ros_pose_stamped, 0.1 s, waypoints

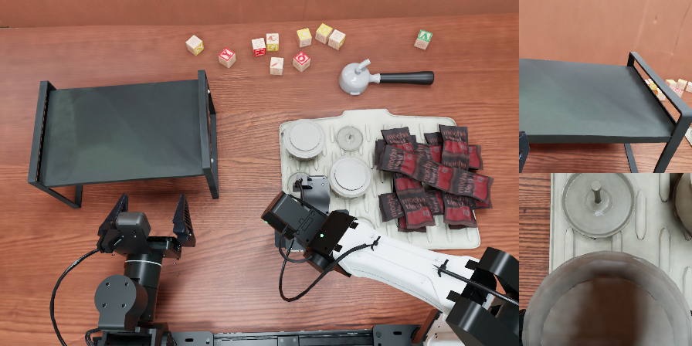R 234 -43 50, 42 0 -91, 0 -100 0, 93. L 242 233 195, 100 -8 -5, -7 -99 11, 100. Camera 25 36 895, 35 2 -94, -3 -100 -3
right_pose: {position: {x: 0.2335, y: -0.0431, z: 0.0503}, orientation: {x: 0.977, y: 0.000, z: 0.214, w: 0.001}}
right_gripper: {position: 0.0927}
left_pose: {position: {x: 0.2420, y: 0.2326, z: 0.1949}, orientation: {x: 0.726, y: 0.009, z: 0.685, w: 0.064}}
left_gripper: {position: 0.1004}

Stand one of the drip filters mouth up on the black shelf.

right_pose: {position: {x: 0.2387, y: -0.0360, z: 0.1011}, orientation: {x: 0.972, y: -0.008, z: 0.232, w: -0.038}}
right_gripper: {position: 0.0517}
left_pose: {position: {x: 0.2425, y: 0.2126, z: 0.2127}, orientation: {x: 0.770, y: 0.052, z: 0.618, w: 0.147}}
